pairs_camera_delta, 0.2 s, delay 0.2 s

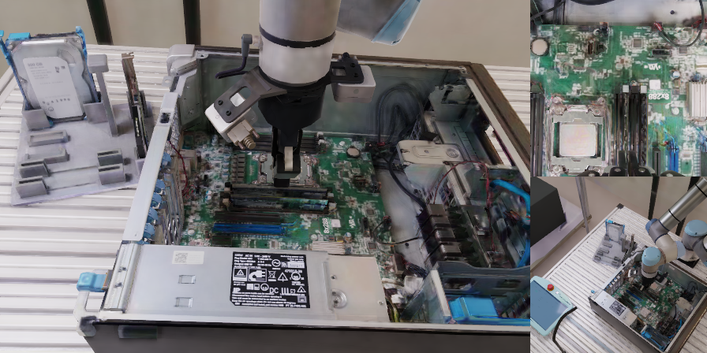R 23 1 558, -5 69 72, 0 72 -69, 6. Camera 472, 7 -69 -72

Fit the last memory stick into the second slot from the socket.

position x=-2 y=-3 z=-17 rotation rx=-0.2 ry=-0.2 rz=+0.2 grip=+41
